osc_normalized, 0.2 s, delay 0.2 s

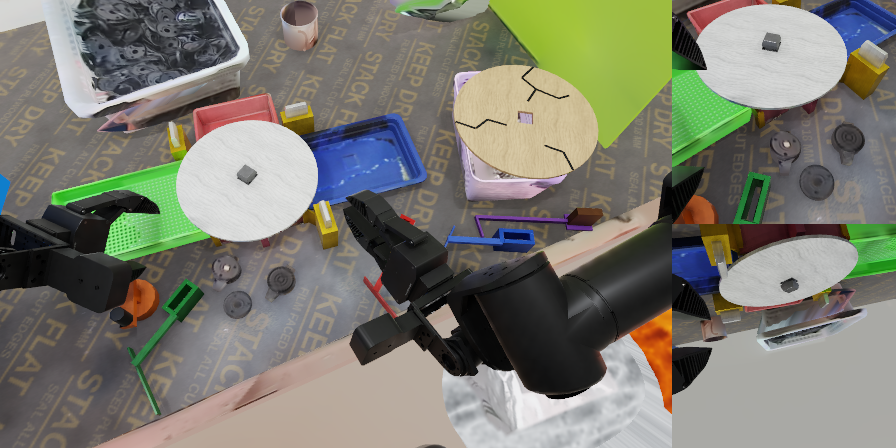R 435 -107 160, 96 26 -13, 19 -20 96, 23. L 506 180 127, 30 -47 -83, -63 55 -55, 77. Camera 169 21 705, 41 -15 -90, -34 -94 0

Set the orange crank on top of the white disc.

[0.058, 0.182, -0.201, -0.102, -0.112, 0.003, 0.52, -0.044, 0.129, -0.023, 0.120, 0.246, -0.142, -0.66]
